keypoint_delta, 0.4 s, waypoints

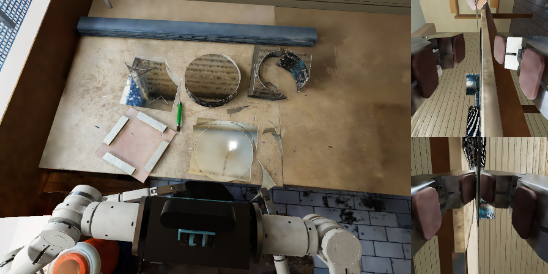R 285 1065 79, -18 -1 98, 4 -100 0, 17. L -101 1083 87, 98 -1 18, 1 100 3, 51. Camera 1088, 1 95 31, 100 -1 0

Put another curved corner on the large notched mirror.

R500481500499504499499495499 L500499500500497499500506500
